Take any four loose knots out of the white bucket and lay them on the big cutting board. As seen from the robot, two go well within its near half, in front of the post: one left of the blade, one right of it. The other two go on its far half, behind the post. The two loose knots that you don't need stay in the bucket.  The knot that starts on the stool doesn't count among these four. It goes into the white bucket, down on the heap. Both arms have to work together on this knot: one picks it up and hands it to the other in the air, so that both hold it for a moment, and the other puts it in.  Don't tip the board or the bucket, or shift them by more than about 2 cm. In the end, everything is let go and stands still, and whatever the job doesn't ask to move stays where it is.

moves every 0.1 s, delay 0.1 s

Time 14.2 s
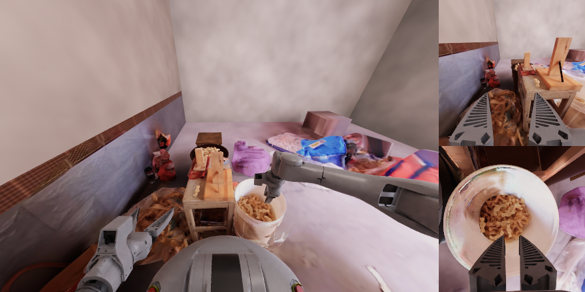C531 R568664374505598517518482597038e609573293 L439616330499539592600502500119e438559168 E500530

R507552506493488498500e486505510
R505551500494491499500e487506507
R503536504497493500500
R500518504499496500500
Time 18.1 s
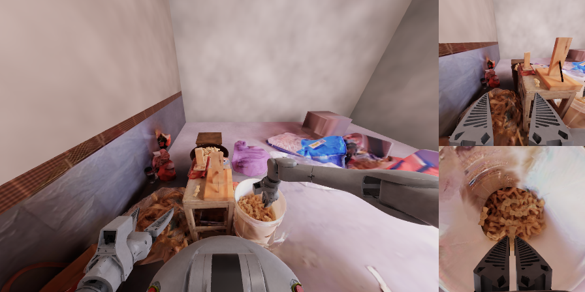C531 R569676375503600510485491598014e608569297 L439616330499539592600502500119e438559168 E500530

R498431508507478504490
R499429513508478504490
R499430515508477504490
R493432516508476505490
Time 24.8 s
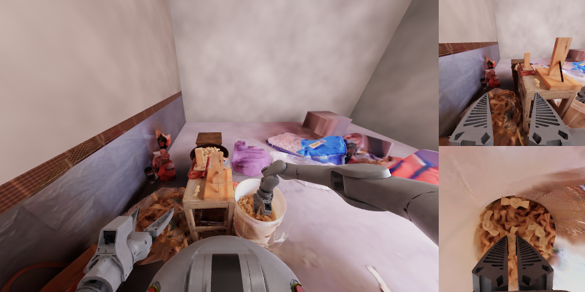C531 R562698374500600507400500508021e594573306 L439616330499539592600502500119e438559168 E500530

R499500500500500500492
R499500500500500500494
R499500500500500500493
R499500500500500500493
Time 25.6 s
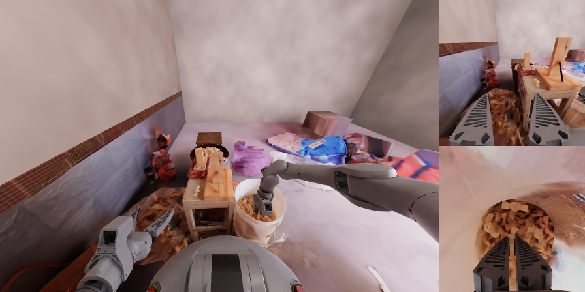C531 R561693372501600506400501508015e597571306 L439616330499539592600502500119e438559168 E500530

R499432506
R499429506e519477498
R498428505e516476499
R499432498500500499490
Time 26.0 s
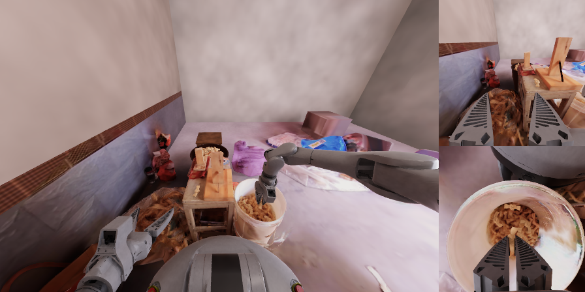C531 R560667372501600506400501509014e605561305 L439616330499539592600502500119e438559168 E500530

R497430496501500497490
R494428496502500497490
R488431492502500497490
R483434490502500496490e503429510
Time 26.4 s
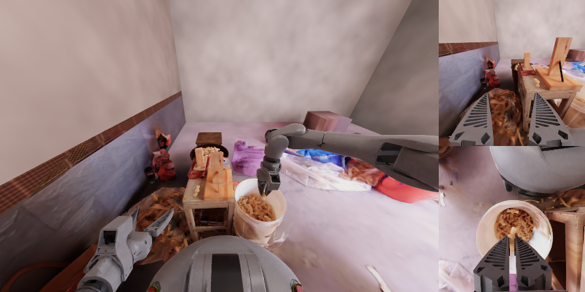C531 R559642367506600504400505508014e609549306 L439616330499539592600502500119e438559168 E500530

R470434492503500495490e491422515
R457434495505500495490
R446454488504499495490
R441472482502499495490
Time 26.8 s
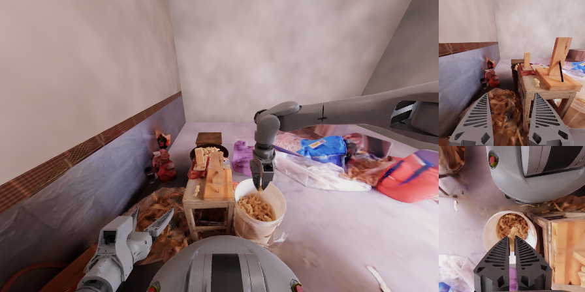C531 R546622359512599505401512510014e604525312 L439616330499539592600502500119e438559168 E500530

R438489479501499495490e446466525
R437498480501499494490e439476524
R434502485501499495490
R431503489501499497490
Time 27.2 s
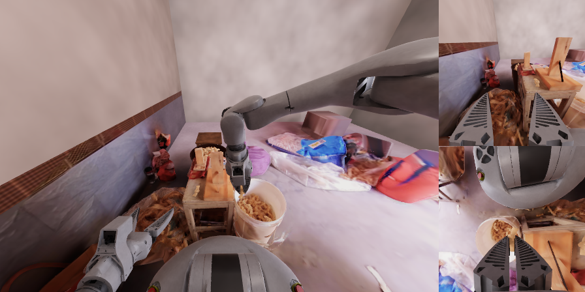C531 R522618351520598505402519510014e584513321 L439616330499539592600502500119e438559168 E500530

R431506493
R431506499e430502504
R443507515e439507499
R457508530
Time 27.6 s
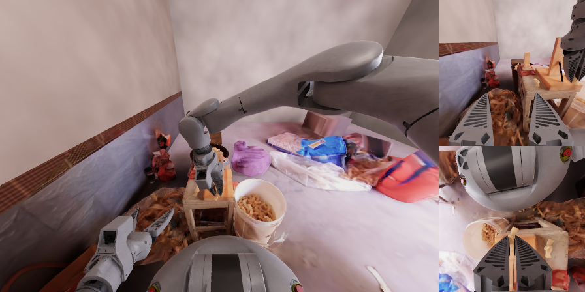C531 R496620350521598506403521511014e558515325 L439616330499539592600502500119e438559168 E500530

R478510533
R494513529
R501514516e489507498
R501514505e493499498
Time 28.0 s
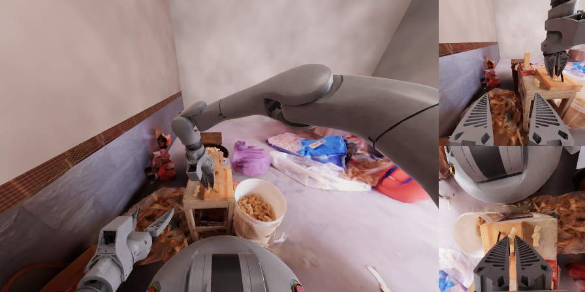C531 R489624363522597506403521510014e545521324 L439616330499539592600502500119e438559168 E500530

R498505501
R497499501
R498498500
R498498500
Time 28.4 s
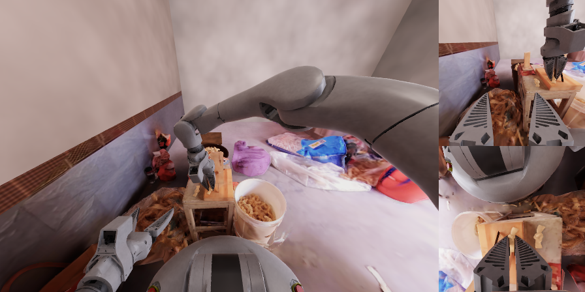C531 R490627364522597506403521510014e544522323 L439616330499539592600502500119e438559168 E500530

R498498500
R498498500
R498498499
R498498499
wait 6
R500500500500500500515
R500499500500500500515
R497490494500500500512
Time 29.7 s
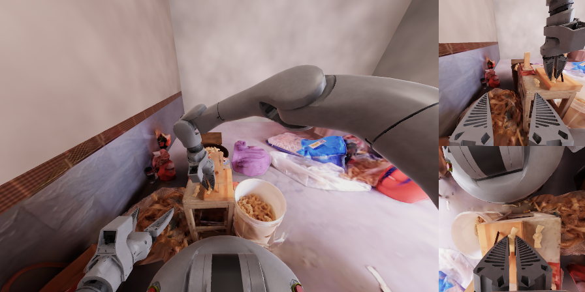C531 R489627363522597506403521510020e544520323 L439616330499539592600502500119e438559168 E500530

R494482488e496475495
R500482474e505458492
R510485464
R534488471502499501500
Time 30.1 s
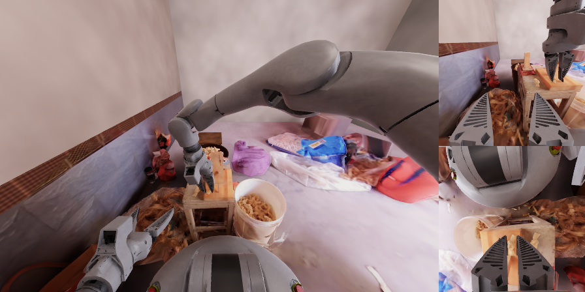C531 R488622354521598505403521509026e546511321 L439616330499539592600502500119e438559168 E500530

R552489484502498503500
R565488500502498503500
R567488508502498503500
R565489516502497504505
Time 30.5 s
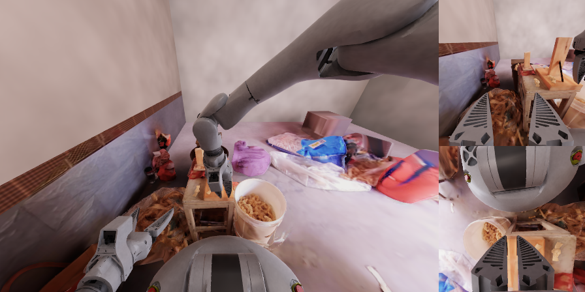C531 R509620348518598507402518506026e564495318 L439616330499539592600502500119e438559168 E500530

R561489523502497504505
R558496529502497504505
R556503532501497505500
R550520532501497505500e544529495
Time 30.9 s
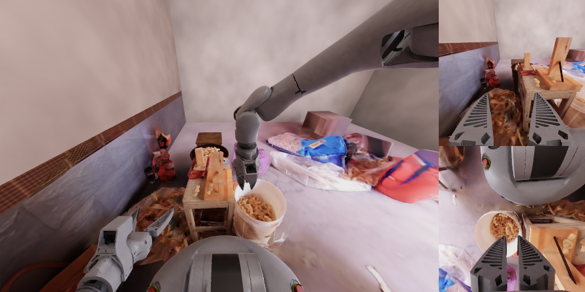C531 R534618358513599510401513500031e585493312 L439616330499539592600502500119e438559168 E500530

R544534531501497505500e536538500
R533552523500497505500
R525561520500497504500
R515567515499497503505
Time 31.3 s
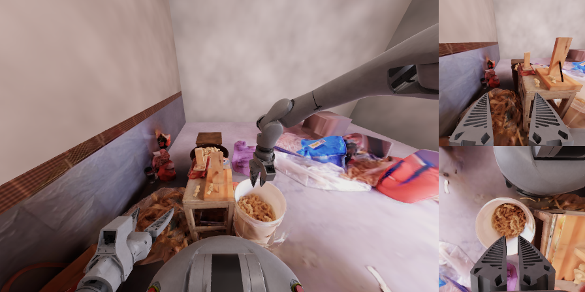C531 R550632372505599514400506495031e597505312 L439616330499539592600502500119e438559168 E500530

R511569512499498503505
R507572509500498502500e498554511
R505573507500498501500e495557509
R500573503
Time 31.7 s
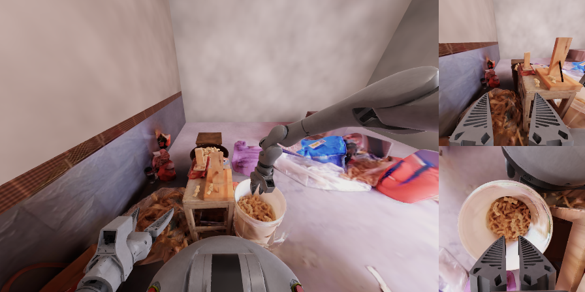C531 R553658379501599515400502491035e597524317 L439616330499539592600502500119e438559168 E500530

R499572502
R497558501
R497546499
R498525500
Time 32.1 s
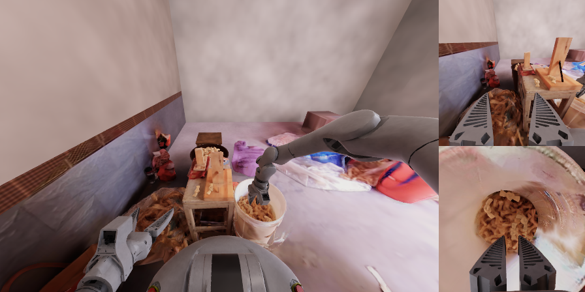C531 R553682380500599514400502491035e591541319 L439616330499539592600502500119e438559168 E500530

R498510499
R499502501
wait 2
R498511503
R497521506
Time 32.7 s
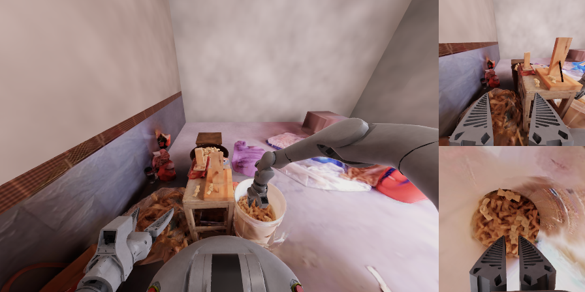C531 R553687380500599514400502491035e589546320 L439616330499539592600502500119e438559168 E500530

R497524504
R497523502
R498519500500500500488
R499517499500500500488
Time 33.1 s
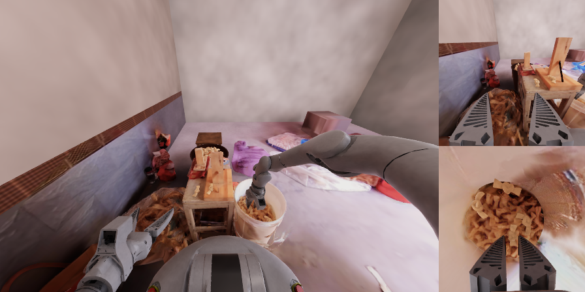C531 R552695383500599514400502491032e584553320 L439616330499539592600502500119e438559168 E500530

R500510500500500500488
R500504499500499500495
R499502499500499500491
R500501499500500500494
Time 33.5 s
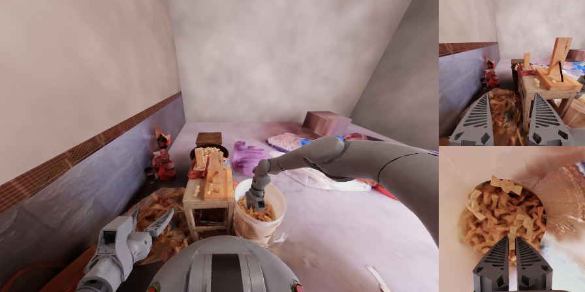C531 R552698383500599514400501491016e583556319 L439616330499539592600502500119e438559168 E500530

R500501500500500500494
R500501500500500500494
R500491498500500500494
R500482496
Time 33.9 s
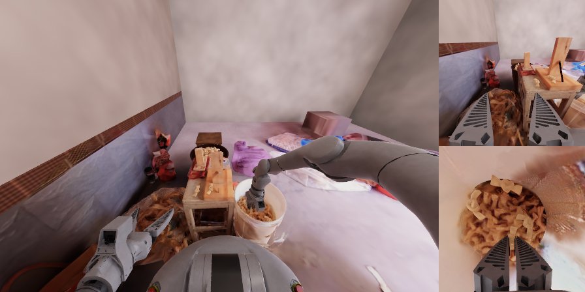C531 R552698382500599514400501490014e583555319 L439616330499539592600502500119e438559168 E500530

R502462499
R502448499
R504438500
R505434501e528461492
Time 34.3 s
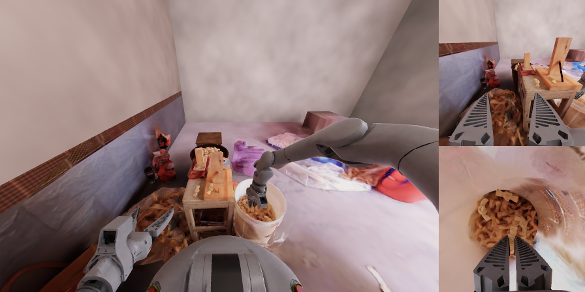C531 R551683379500599513401501490014e590543319 L439616330499539592600502500119e438559168 E500530

R505433500e527465488
R504434497
R500434496500502502490
R497432498501502504490
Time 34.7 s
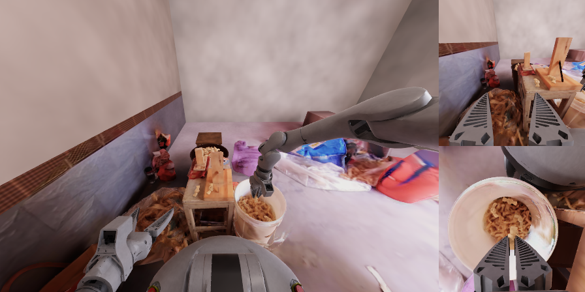C531 R552658377500599513400501491014e600528316 L439616330499539592600502500119e438559168 E500530

R493433497501502504490
R489434494501502504490e517476483
R480438491501502504490e513480485
R474446485501503504490
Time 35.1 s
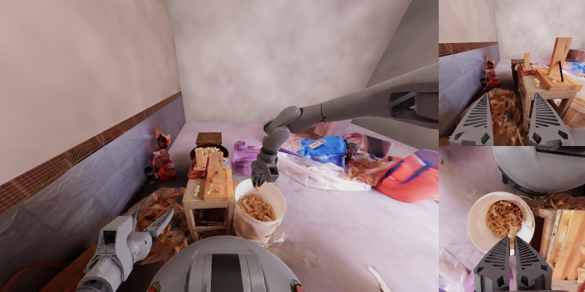C531 R548632374495599513400496493014e605516310 L439616330499539592600502500119e438559168 E500530

R462456482501503504490
R453464481501502504490
R447479480501502503490
R444489479501502503490e486499511
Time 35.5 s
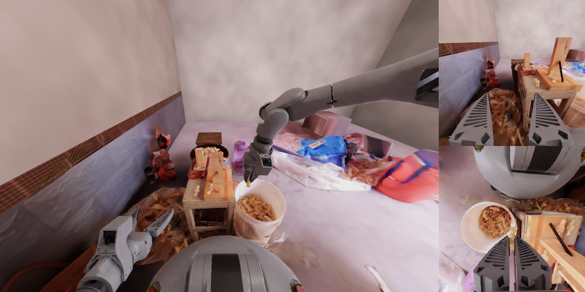C531 R532616365490599513401490498014e605510308 L439616330499539592600502500119e438559168 E500530

R452505486e484509515
R462522492499501502490
R473528501
R481528508
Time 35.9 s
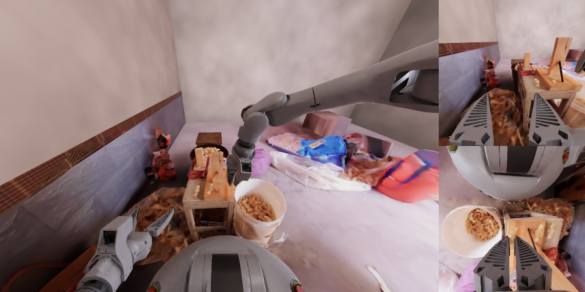C531 R514619361487598514401487499014e598511314 L439616330499539592600502500119e438559168 E500530

R490523508
R495517504
R499509502
R500504501
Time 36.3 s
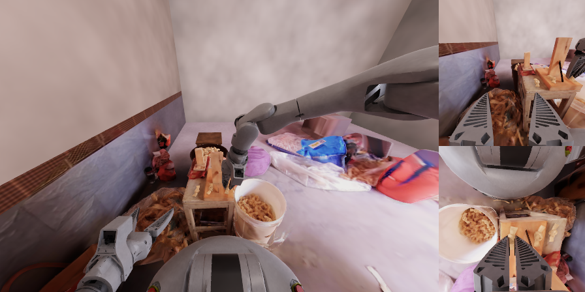C531 R509626363486598514401486499014e594515317 L439616330499539592600502500119e438559168 E500530

R501502501
R501501501
hold
R501501501
R501501501
R501501501
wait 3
R501500500500500499515
R501500500500500499515
R504489496500500500512 L502497513500504505494
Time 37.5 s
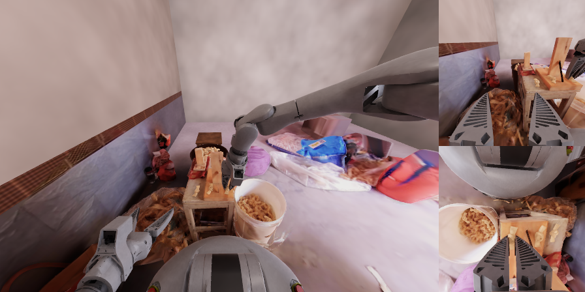C531 R509627364487598514401487499020e594515317 L439616330499539592600502500119e437561169 E500530

R507478492 L504495527500508511494
R523468493 L509489546500514518485
R538463495 L511486558501518522488
R551481508 L512480567502520524482
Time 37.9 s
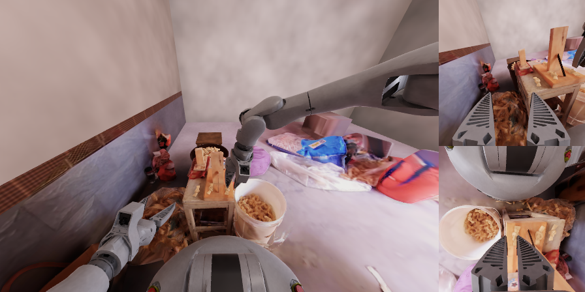C531 R516619361487598514401487498026e599513314 L440616342505541591597520486102e425574181 E500530

R557499521e532518479 L511480569502521526488
R553523524500496500507e521530490 L510480570502520527483
R546541518498492499507 L511480569502519526489
R532554510496488498506 L515483555502520527481
